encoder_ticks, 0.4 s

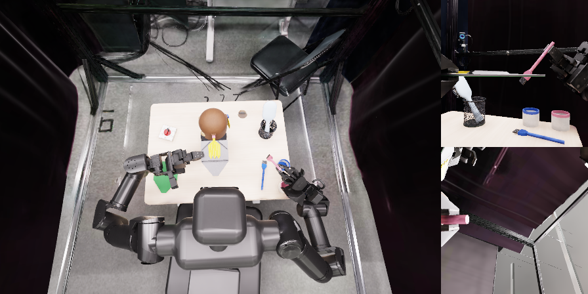R joints 43 -37 -15 -113 -47 -53 55, 269 -276 278, 46 77 44, 66 -63 42, 9. L joints -8 49 -22 -104 -39 -54 -4, 368 66 201, 19 -98 0, 0 0 -100, 2. Camera 25 1 1270, 33 -2 -94, -4 -100 1
2542,1630,1878,767,1512,1447,2677,9,1961,2611,1795,863,1608,1431,2008,2

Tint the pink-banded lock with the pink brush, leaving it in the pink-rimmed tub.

2835,1697,1752,720,1442,1512,2611,0,1961,2611,1795,863,1608,1431,2008,0
